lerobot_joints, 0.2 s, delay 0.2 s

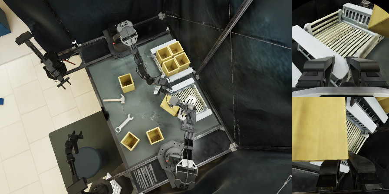R joints -34 -21 26 0 62 -70, 186 -199 223, 20 34 -92, 75 55 36, 7. L joints 5 21 24 111 36 -131, 174 -50 98, 61 -66 -43, -73 -68 0, 20. Camera -143 -323 1426, 10 22 -97, 91 -41 0
{"right_j1.pos": -33.6, "right_j2.pos": -21.3, "right_j3.pos": 25.9, "right_j4.pos": -0.3, "right_j5.pos": 62.3, "right_j6.pos": -70.4, "right_grip.pos": 13, "left_j1.pos": 5.0, "left_j2.pos": 21.3, "left_j3.pos": 23.8, "left_j4.pos": 111.2, "left_j5.pos": 36.3, "left_j6.pos": -131.2, "left_grip.pos": 37}

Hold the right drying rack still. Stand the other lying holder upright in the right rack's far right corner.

{"right_j1.pos": -30.5, "right_j2.pos": -15.2, "right_j3.pos": 14.7, "right_j4.pos": -12.1, "right_j5.pos": 71.0, "right_j6.pos": -79.4, "right_grip.pos": 0, "left_j1.pos": 5.2, "left_j2.pos": 22.3, "left_j3.pos": 24.3, "left_j4.pos": 110.4, "left_j5.pos": 36.0, "left_j6.pos": -131.3, "left_grip.pos": 36}
